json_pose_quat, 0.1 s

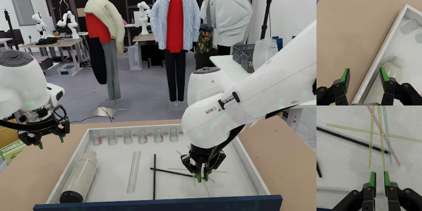R 391 -149 57, 0 0 -100, 14 -99 0, 14. L 469 341 158, 37 20 -91, 49 -87 0, 55. Camera -97 -48 556, 89 4 -45, 1 -100 -7
{"right": {"position": [0.391, -0.149, 0.057], "rotation": [0.000, -0.997, -0.072, 0.002], "gripper": 0.014}, "left": {"position": [0.469, 0.341, 0.158], "rotation": [0.052, -0.945, -0.245, -0.209], "gripper": 0.055}}

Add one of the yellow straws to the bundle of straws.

{"right": {"position": [0.386, -0.155, 0.058], "rotation": [0.001, -0.997, -0.072, 0.000]}}
